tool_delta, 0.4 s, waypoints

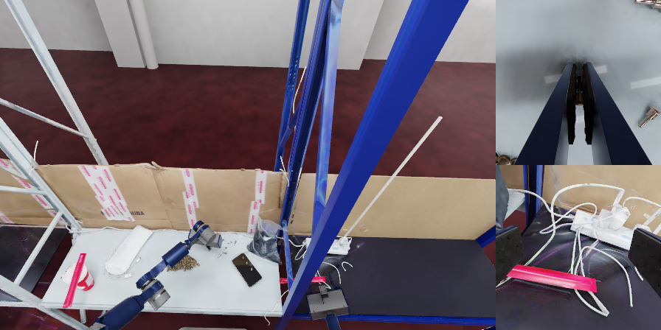R 349 1154 428, 2 37 93, 96 -27 9, 86. L -172 1266 627, 6 98 18, 98 -3 -20, 4. Camera 1281, 2 71 70, 100 -2 0

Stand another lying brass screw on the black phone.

R500500500500500500500 L500503500499501500496
